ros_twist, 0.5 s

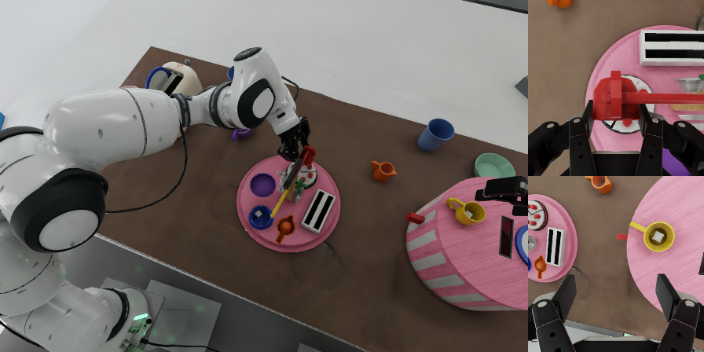R 483 -342 349, 22 24 -94, 7 -97 -23, 78. L 590 45 117, -8 -50 -86, -99 13 1, 50. Camera 151 -4 859, 40 16 -90, 36 -93 -1

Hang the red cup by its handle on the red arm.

right_twist: {linear: {x: 0.000, y: 0.000, z: 0.000}, angular: {x: 0.00, y: 0.00, z: 0.00}}
right_gripper: {position: 0.078}
left_twist: {linear: {x: -0.006, y: 0.001, z: -0.005}, angular: {x: 0.00, y: 0.00, z: 0.00}}
left_gripper: {position: 0.010}
